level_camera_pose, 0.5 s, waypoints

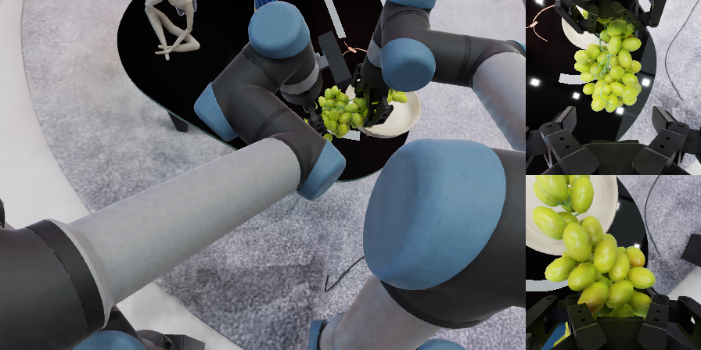R 238 734 499, -5 99 -14, 25 -13 -96, 44. L 111 659 460, 29 93 22, 30 13 -94, 85. Camera 882, 2 90 43, 100 -2 0
R559683375495599486525487404044 L528665365529593522530513406085

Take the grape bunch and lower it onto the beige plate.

R571688385495599485525487404005 L528664365529593522530513405085
